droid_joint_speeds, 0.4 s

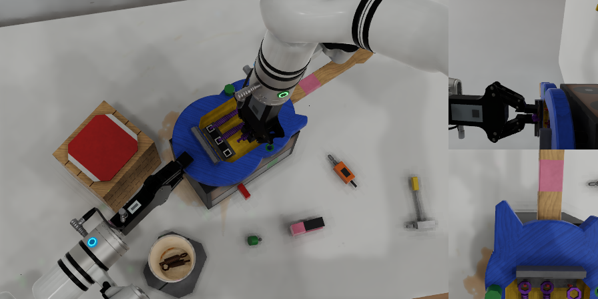R joints 92 81 1 54 137 -62 -80, 377 -87 178, -8 16 -98, -93 -37 1, 8. L joints -25 -110 164 28 -32 72 -287, 360 17 151, 54 -84 0, 0 0 -100, 18. Camera 109 15 1037, 28 -6 -96, -22 -97 0

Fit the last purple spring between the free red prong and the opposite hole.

[0.00, 0.02, -0.02, 0.01, -0.02, 0.03, 0.02, 1.00, 0.00, 0.00, 0.00, 0.00, 0.00, 0.00, 0.00, 1.00]
